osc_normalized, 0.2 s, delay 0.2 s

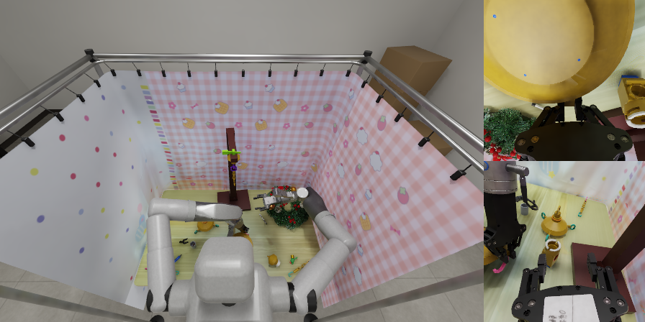R 467 -123 215, -7 97 -24, 96 13 24, 53. L 356 -44 99, 11 -20 -97, 46 88 -13, 12. Camera -113 -31 1173, 69 0 -72, 0 -100 1

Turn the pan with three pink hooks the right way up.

[0.000, 0.000, 0.000, 0.000, 0.000, 0.000, -0.54, 0.038, 0.026, 0.124, -0.180, -0.105, -0.077, 1.00]
